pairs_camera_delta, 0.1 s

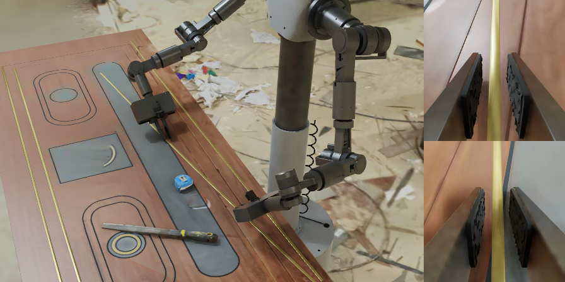R -181 -17 2380, 41 90 -16, -84 31 -44, 18. L 102 230 2025, -44 17 88, 82 -32 47, 18. Base. Camera 1370, 0 -82 -57

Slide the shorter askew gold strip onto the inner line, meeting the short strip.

R: position x=+0 y=+0 z=-1 rotation rx=-0.3 ry=+0.1 rz=-0.1 grip=-12 | L: position x=+0 y=+2 z=+1 rotation rx=-0.1 ry=+0.0 rz=+0.1 grip=+1 | base forward=+0 left=+0 turn_left=+0.0
